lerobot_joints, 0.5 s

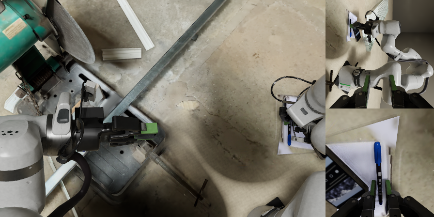R joints 35 -45 -102 -157 -79 136 -135, 230 -494 27, 2 -1 -100, 66 75 0, 21. L joints -16 -1 15 -133 -64 82 48, 366 -37 338, -42 -88 -23, -8 -21 97, 37. Camera 184 43 1000, 30 -19 -93, -53 -85 0
{"right_j1.pos": 34.6, "right_j2.pos": -44.8, "right_j3.pos": -102.1, "right_j4.pos": -156.6, "right_j5.pos": -78.8, "right_j6.pos": 136.0, "right_j7.pos": -134.8, "right_grip.pos": 23, "left_j1.pos": -16.2, "left_j2.pos": -0.6, "left_j3.pos": 14.8, "left_j4.pos": -132.8, "left_j5.pos": -63.6, "left_j6.pos": 81.6, "left_j7.pos": 47.8, "left_grip.pos": 41}

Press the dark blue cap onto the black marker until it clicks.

{"right_j1.pos": 14.4, "right_j2.pos": -50.2, "right_j3.pos": -72.3, "right_j4.pos": -158.7, "right_j5.pos": -58.6, "right_j6.pos": 120.8, "right_j7.pos": -145.7, "right_grip.pos": 23, "left_j1.pos": -16.2, "left_j2.pos": -0.6, "left_j3.pos": 14.8, "left_j4.pos": -132.9, "left_j5.pos": -63.6, "left_j6.pos": 81.6, "left_j7.pos": 47.8, "left_grip.pos": 41}
